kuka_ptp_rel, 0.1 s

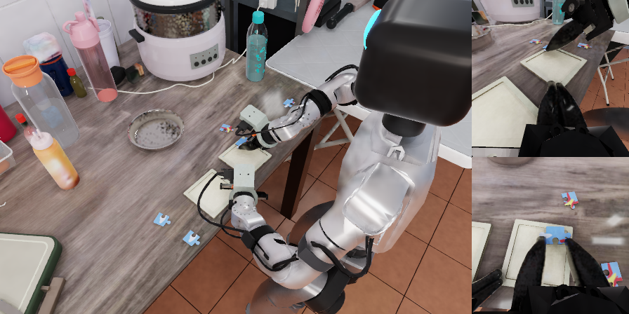R joints -50 -49 72 -11 104 4 -68, 330 -107 30, 67 -9 -74, -13 -99 0, 28. L joints -25 29 -49 21 -28 -9 -26, 286 -9 12, 41 -84 -36, -90 -44 0, 0. Camera 57 466 741, 30 -56 -78, -88 -47 0

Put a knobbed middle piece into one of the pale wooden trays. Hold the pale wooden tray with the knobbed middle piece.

R: PTP_REL {A1 0.55, A2 2.13, A3 -0.59, A4 1.97, A5 -1.18, A6 0.16, A7 -1.48}
R: GRIP(21.2)
L: PTP_REL {A1 -0.12, A2 0.00, A3 0.03, A4 0.00, A5 -0.09, A6 0.12, A7 -0.04}
L: GRIP(0.1)
